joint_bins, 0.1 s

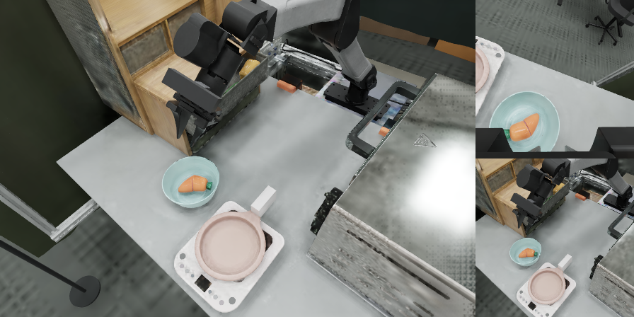R joints -14 128 137 -51 -4 -32, 552 -153 139, 73 -12 -67, 17 -92 35, 30. Camera 786 218 602, -44 -43 -79, -63 77 -7

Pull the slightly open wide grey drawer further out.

127 120 124 126 128 131 103
